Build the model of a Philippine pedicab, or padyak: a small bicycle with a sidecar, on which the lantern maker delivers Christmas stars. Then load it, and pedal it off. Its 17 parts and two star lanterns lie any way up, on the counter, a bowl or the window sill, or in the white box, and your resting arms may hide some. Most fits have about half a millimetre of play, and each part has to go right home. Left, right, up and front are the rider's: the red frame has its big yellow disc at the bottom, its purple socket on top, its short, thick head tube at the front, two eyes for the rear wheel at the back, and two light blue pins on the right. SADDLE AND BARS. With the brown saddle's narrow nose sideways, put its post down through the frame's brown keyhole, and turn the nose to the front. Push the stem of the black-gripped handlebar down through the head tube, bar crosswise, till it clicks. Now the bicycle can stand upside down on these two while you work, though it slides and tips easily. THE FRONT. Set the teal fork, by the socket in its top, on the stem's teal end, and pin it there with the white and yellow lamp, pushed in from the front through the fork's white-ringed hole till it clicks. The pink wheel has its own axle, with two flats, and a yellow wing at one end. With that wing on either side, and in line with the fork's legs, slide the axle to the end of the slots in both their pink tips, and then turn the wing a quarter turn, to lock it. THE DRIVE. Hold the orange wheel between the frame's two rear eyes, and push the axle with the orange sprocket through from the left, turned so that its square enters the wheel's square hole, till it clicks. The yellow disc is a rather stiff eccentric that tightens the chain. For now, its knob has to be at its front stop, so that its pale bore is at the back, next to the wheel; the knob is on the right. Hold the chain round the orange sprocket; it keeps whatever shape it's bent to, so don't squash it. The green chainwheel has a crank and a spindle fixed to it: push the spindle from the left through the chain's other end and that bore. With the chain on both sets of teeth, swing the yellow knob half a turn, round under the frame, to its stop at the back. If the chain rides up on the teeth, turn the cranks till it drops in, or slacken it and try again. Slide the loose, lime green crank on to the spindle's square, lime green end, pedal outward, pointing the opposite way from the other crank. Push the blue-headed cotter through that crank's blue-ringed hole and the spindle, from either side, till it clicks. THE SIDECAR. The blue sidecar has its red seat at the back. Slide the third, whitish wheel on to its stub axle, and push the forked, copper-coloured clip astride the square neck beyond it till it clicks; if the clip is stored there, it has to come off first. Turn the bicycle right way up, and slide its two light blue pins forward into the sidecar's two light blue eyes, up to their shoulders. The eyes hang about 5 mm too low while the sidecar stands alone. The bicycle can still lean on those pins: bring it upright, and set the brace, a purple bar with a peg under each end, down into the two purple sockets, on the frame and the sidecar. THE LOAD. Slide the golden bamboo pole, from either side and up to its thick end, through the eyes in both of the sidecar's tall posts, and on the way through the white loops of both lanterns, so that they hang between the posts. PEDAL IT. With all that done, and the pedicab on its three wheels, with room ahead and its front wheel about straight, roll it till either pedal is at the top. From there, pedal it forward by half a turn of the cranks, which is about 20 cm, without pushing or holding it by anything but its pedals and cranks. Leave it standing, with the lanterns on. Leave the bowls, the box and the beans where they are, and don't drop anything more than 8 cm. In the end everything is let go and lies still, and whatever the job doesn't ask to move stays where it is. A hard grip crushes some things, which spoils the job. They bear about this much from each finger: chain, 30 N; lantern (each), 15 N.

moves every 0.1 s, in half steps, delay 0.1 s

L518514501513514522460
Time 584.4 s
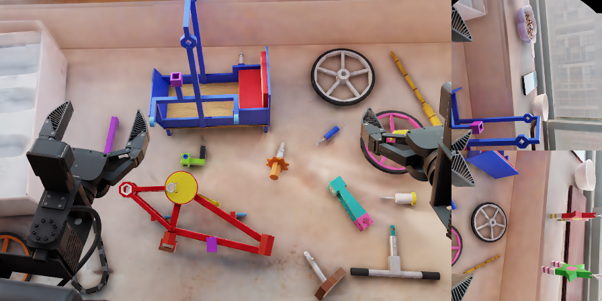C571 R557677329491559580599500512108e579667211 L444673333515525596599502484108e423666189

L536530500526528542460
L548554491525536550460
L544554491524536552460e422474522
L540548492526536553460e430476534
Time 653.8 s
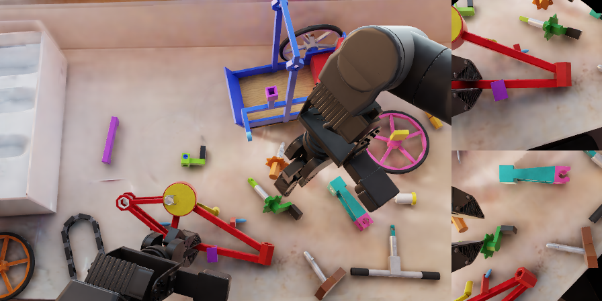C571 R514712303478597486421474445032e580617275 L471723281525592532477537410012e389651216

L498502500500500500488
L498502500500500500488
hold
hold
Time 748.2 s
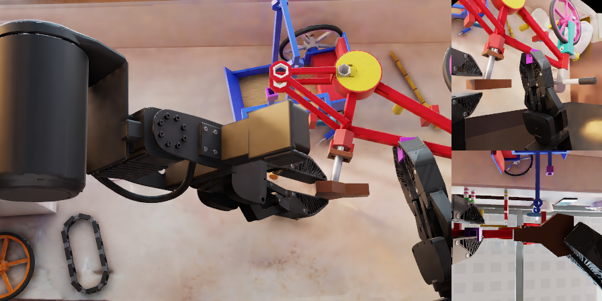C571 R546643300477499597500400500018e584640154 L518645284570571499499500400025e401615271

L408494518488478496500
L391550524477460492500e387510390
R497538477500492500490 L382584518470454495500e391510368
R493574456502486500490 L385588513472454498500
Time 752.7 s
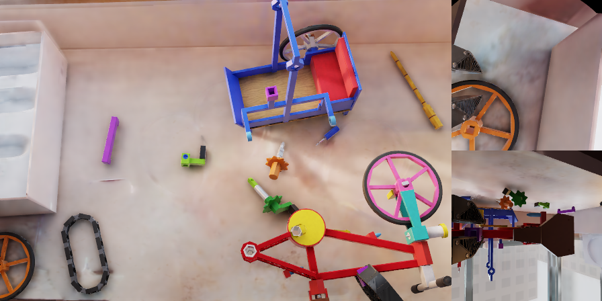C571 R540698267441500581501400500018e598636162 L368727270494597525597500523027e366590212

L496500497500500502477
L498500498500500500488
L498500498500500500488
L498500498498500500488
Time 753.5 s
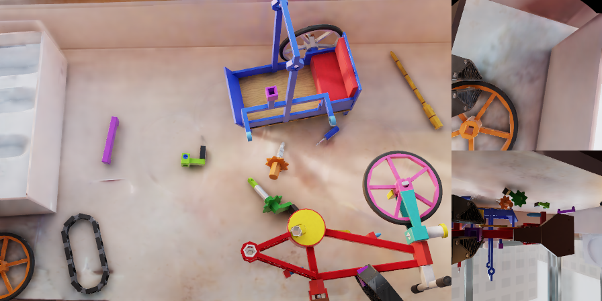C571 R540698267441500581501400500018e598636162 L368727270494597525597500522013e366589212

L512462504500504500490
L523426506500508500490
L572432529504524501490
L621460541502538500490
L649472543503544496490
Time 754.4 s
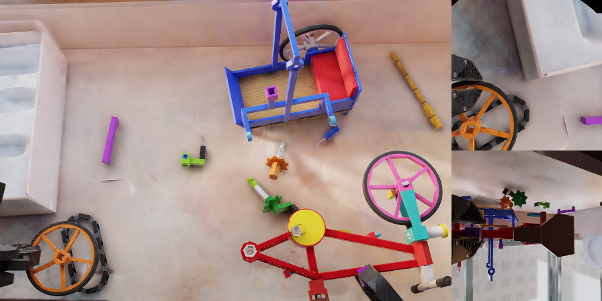C571 R540698267441500581501400500018e598636162 L409712279505597523597501475013e367596217

L644466550505544497490
L644468548505544497490
L644468548505544497490
L642468550505542497490e570614598
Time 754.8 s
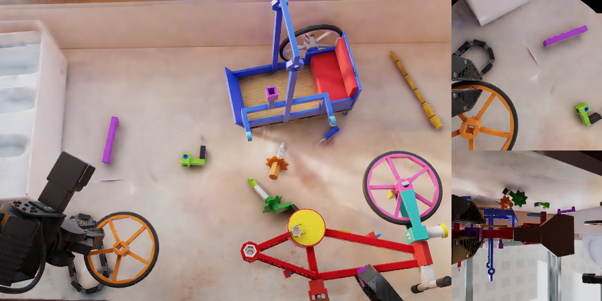C571 R540698267441500581501400500018e598636162 L437707286513597520584501445013e373617231

L642466548503542496490e584590610
L634470539503536496490
L621476529502532498490
L597486503500518498490
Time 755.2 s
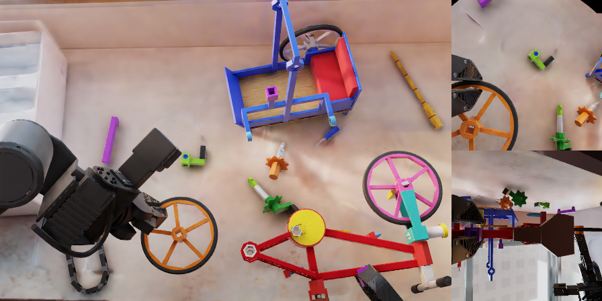C571 R540698267441500581501400500018e598636162 L461702293519597517568500427013e386631248

L575492485e532492543
L565500473e525490534
L565498472
L541498482
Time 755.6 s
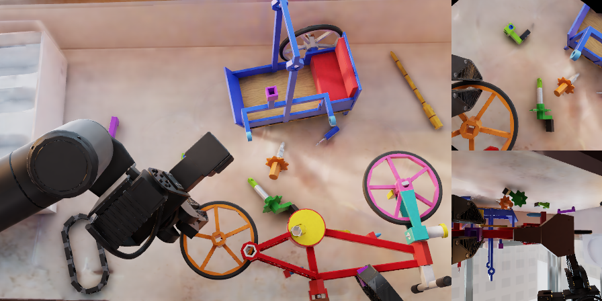C571 R540698267441500581501400500018e598636162 L479701289520597517565500424013e395632258

L515498494
L501496504
L502496502
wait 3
L504496501
L508496499
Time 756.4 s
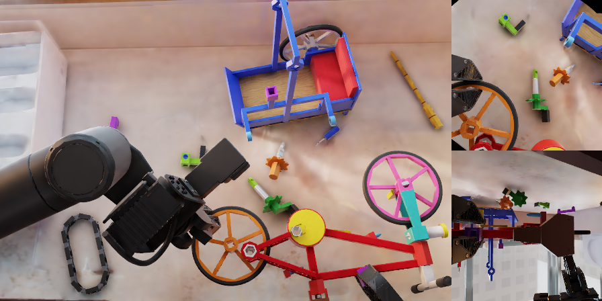C571 R540698267441500581501400500018e598636162 L481701288520597516564500423013e397633260

L506498499
hold
hold
hold
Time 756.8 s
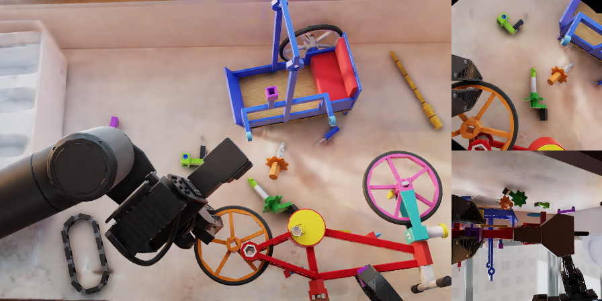C571 R540698267441500581501400500018e598636162 L482700288520596517564500423013e398633260

L502500498
L503500496
L507500495
L511500496
L513500494
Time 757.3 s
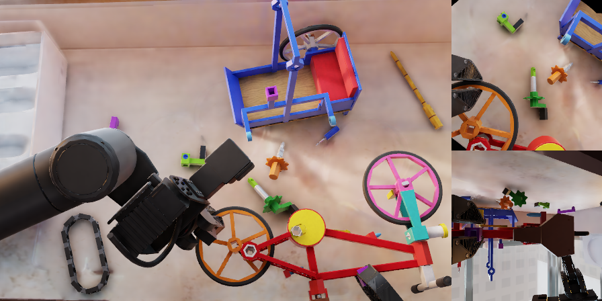C571 R540698267441500581501400500018e598636162 L483700288520597517564500423013e398633260

L513500494
L509500495e501490508
L511500496e501488508
L509500497
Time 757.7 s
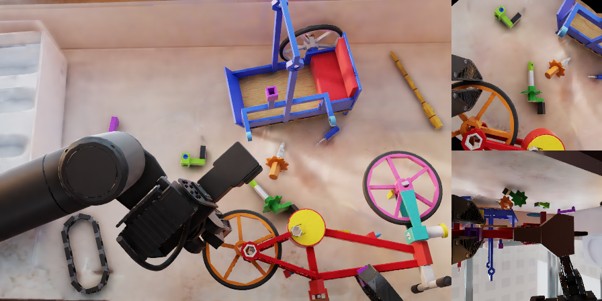C571 R540698267441500581501400500018e598636162 L485700286521597516564499423013e399633262

L511500496
L511500494
L513500494
L513500494
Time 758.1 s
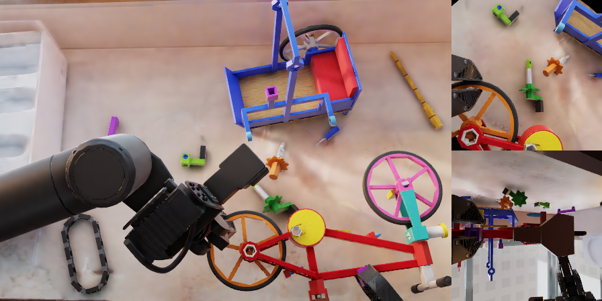C571 R540698267441500581501400500018e598636162 L487701286520597517564500423013e401633263

L507500495
Le497490504
Le495490503
hold
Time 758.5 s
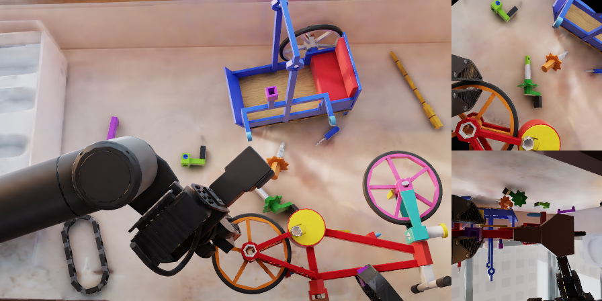C571 R540698267441500581501400500018e598636162 L489701285521597516564499423013e401632264

hold
hold
L498500500502500500514
L500500500502500500512
L500500500500500500510
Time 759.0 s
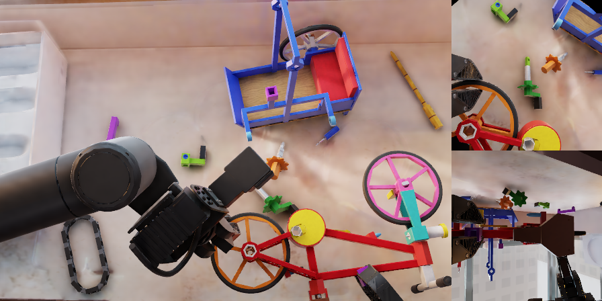C571 R540698267441500581501400500018e598636162 L488700285520596517564500423017e401632264

hold
hold
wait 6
L497484495
L493468493
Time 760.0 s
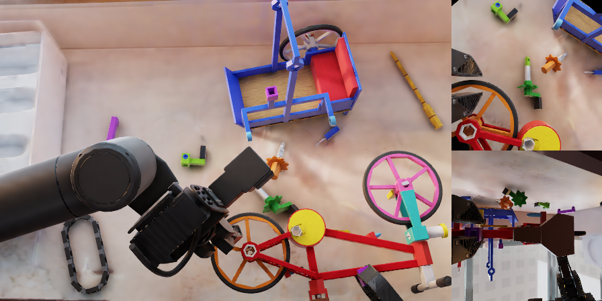C571 R540698267441500581501400500018e598636162 L488700285520596517564500423023e401631264

L493458495
L492456497
L504470513512530504512e508462528
L516482531519562505512e532464541
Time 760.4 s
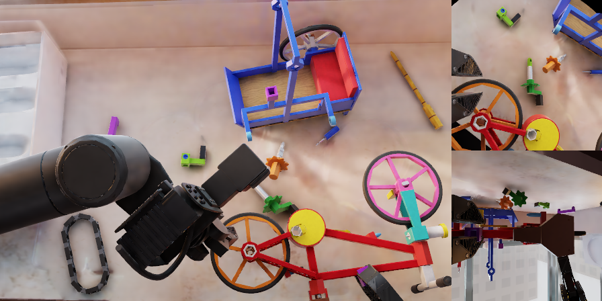C571 R540698267441500581501400500018e598636162 L487692284521596517557502418026e401627266

L519484535521566507509
L517484535521560507500
L518488527517556505500
L519488521516552502500
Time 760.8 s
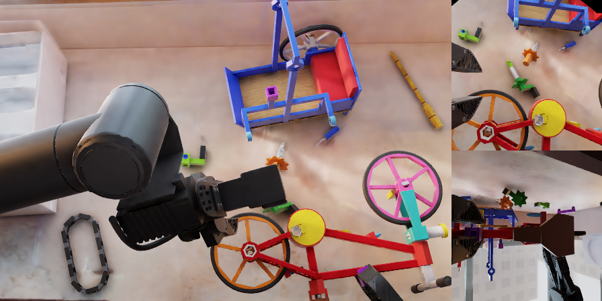C571 R540698267441500581501400500018e598636162 L489691290524595520519515403035e406623272

L514488524517560505500e475398520
L514490524519566507500e473370520
L510496526523576510500e478364515
L503504523522578514500e485382506
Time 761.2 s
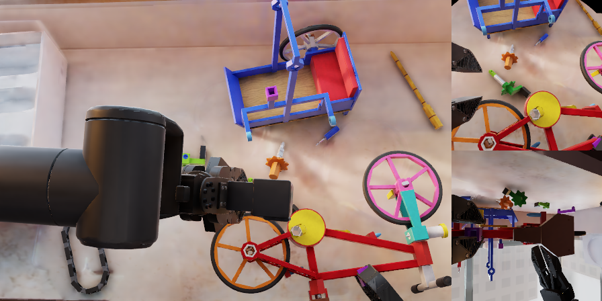C571 R540698267441500581501400500018e598636162 L495689297532593520478528406035e404607275

L496516524522574514500e496408501
L500520528521568511500
L505530531521568511500
L511536534521570511500
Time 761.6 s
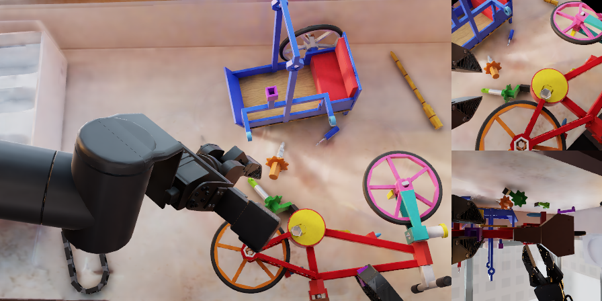C571 R540698267441500581501400500018e598636162 L497692301535592518436537432035e404593276

L511548532521568511500
L515552537521568509500e543508523
L521564536519570509500e557524527
L525574536519568509500
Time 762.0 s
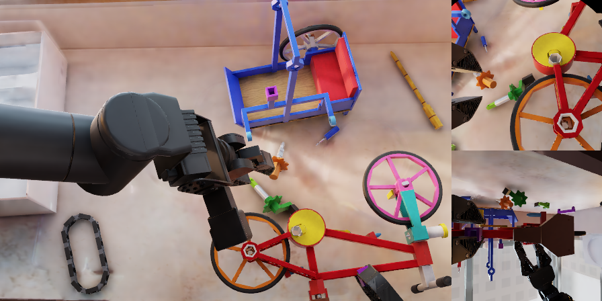C571 R540698267441500581501400500018e598636162 L501701309538592513410540481035e412591280

L526578526513548506500
L526578518507528505500
L516550504504512503500
L505518497e504518501
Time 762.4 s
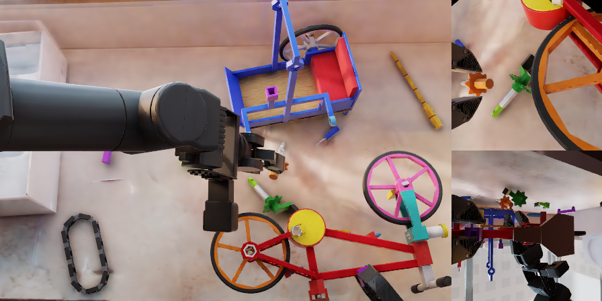C571 R540698267441500581501400500018e598636162 L507715314537592510408536513035e425597284

hold
L503500496
L503500496
hold
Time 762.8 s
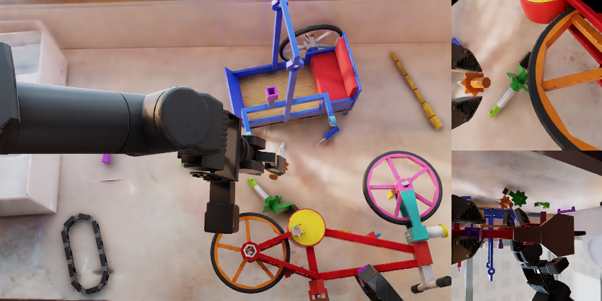C571 R540698267441500581501400500018e598636162 L507716314537592510408536514035e426599285

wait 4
L506510501
L510520502
L510520502
L506512501
L504510503e496522497
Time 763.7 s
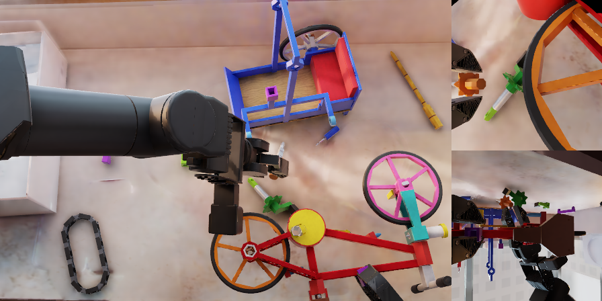C571 R540698267441500581501400500018e598636162 L508719314538592510408536514035e427602285

L506512503e496526497
L506514503
L506514503
L508514503
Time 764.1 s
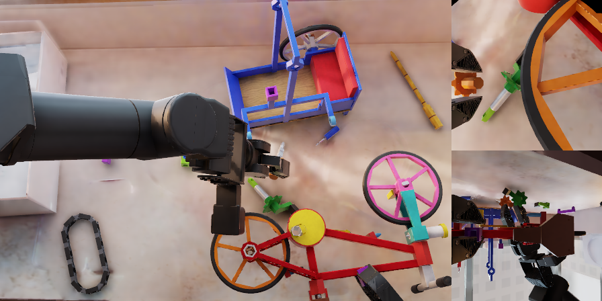C571 R540698267441500581501400500018e598636162 L509722314537592510408536514035e427605284

L506508501500500500464
L502504500500500500464e498512498
L502500502500500500475e496510497
L500500502500500500485
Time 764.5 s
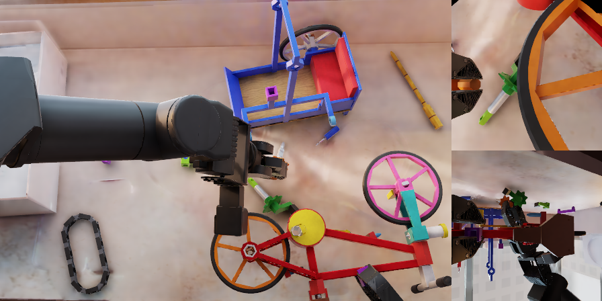C571 R540698267441500581501400500018e598636162 L510723314538592510408536514016e428607284

L498500502500500500485
L498500502500500500485
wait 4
L500484502
L500466502
L504454501
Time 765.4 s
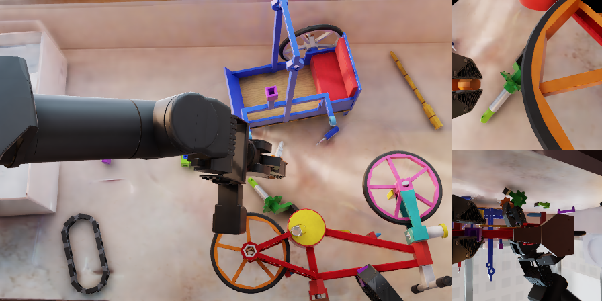C571 R540698267441500581501400500018e598636162 L509721315537592510408536514016e426606284

L506452499
L497422469475482492490
L487390439450462486490e418480477
L483382439444456483490e408490468
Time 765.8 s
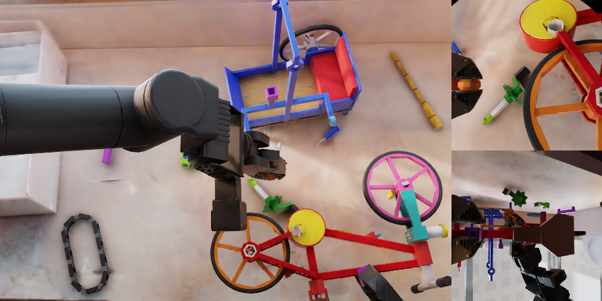C571 R540698267441500581501400500018e598636162 L507705308540592498408540493016e417600282

L488390433442456481490
L487404429440456483490
L484412433442456483490
L480426432442456485490
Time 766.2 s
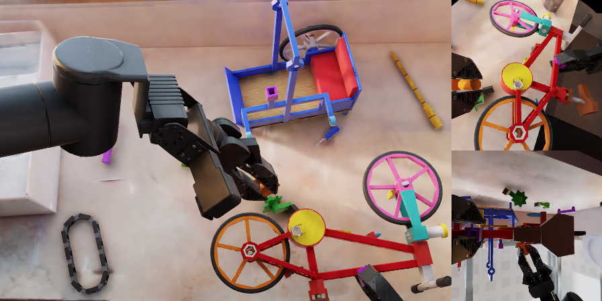C571 R540698267441500581501400500018e598636162 L504687295554581477422538451016e402599275

L480434430442456485490
L481444428442456485490e426522430
L481454426442456485490e427528422
L487488439453466487490
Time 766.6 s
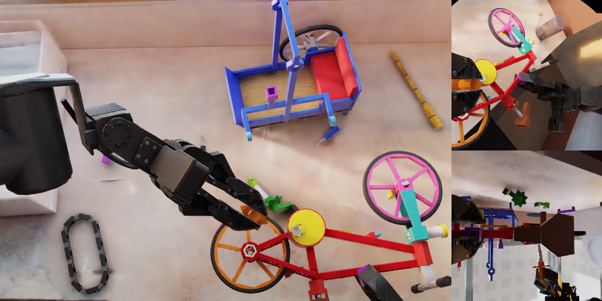C571 R540698267441500581501400500018e598636162 L500674281572561467449515415016e387601263

L491518454467476491490
L494518473481488495490
L498506488494498499490
L502498498
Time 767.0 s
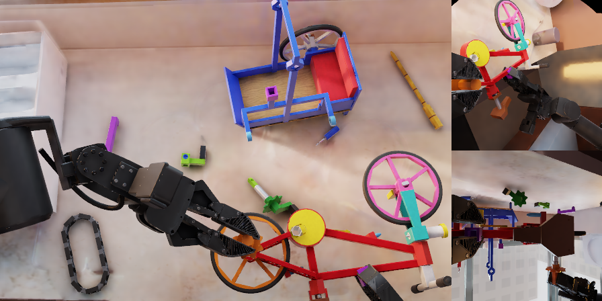C571 R540698267441500581501400500018e598636162 L498675273580550467463500407016e381605255

hold
L503498496
L503498496
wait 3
L502502500
L502506500500498500490
L502506500
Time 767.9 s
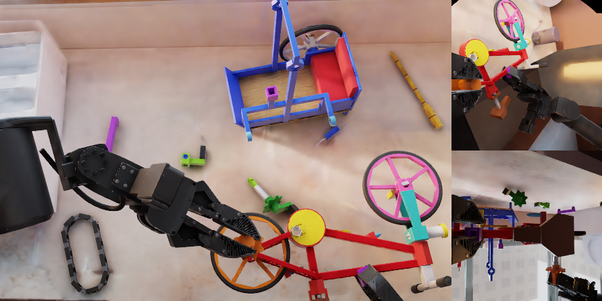C571 R540698267441500581501400500018e598636162 L499675273580550468463500407016e381605255

L500504498
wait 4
L498502498
hold
hold
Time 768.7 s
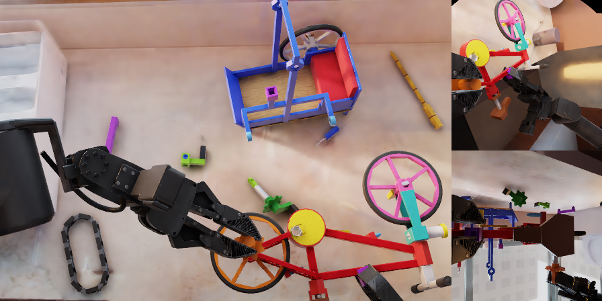C571 R540698267441500581501400500018e598636162 L499676273580550468463500407016e381606255

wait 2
L500504500
L500508500
L500512500
L500514500
L500514500
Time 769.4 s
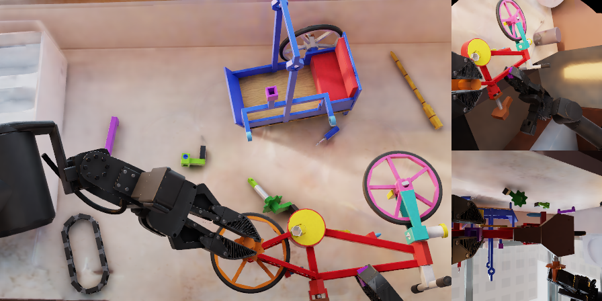C571 R540698267441500581501400500018e598636162 L499677273580550468463500407016e381606255

L500514502
L500512502
L500514502
L502514502
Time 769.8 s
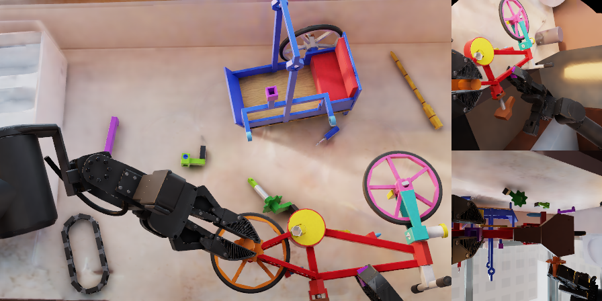C571 R540698267441500581501400500018e598636162 L499680273581550468463500407016e382607256

L502512500
L500512500
L500514500
L500512502
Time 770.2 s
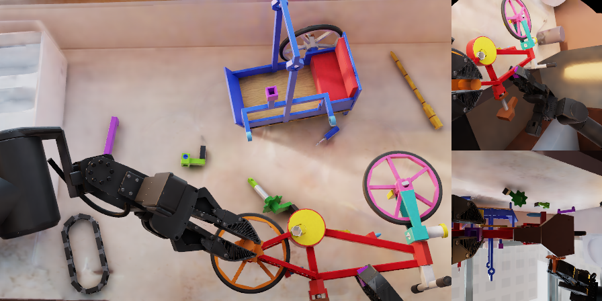C571 R540698267441500581501400500018e598636162 L499682273581550468463500407016e382609256

L500512500
L500514500
L502514500
L500516502
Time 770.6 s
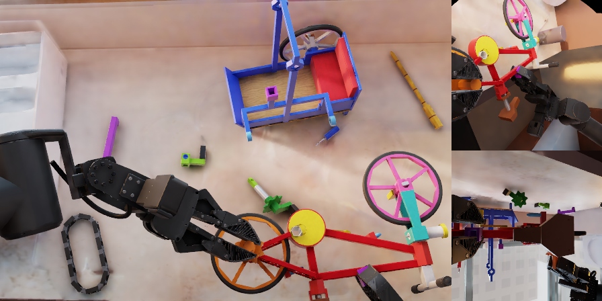C571 R540699267441500581500400500018e598636162 L499684273581550468463500407016e383609257

L498518502
L500514502
L500516500
L498518500
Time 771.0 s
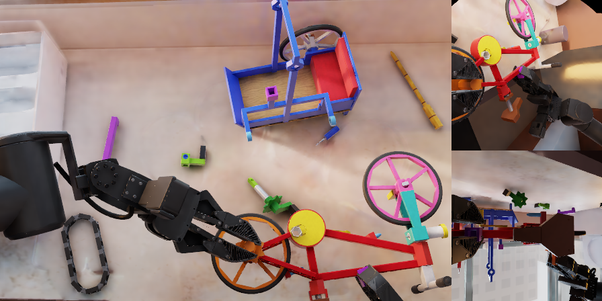C571 R540699267441500581500400500018e598636162 L499686273581550468463500407016e384611257

L498516500
L498510500
L500506502
L500504502
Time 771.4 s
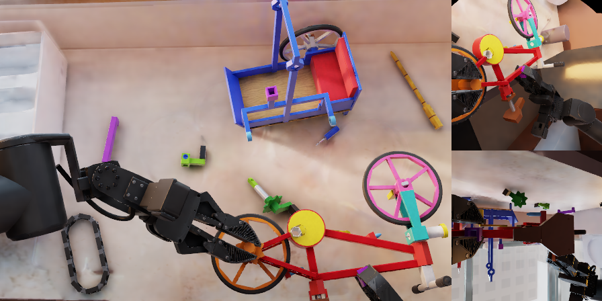C571 R540699267441500581500400500018e598636162 L499688273581550468463500407016e384611257

hold
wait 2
L500502500500500502520
L498502500500500502520
L500500500500500500517
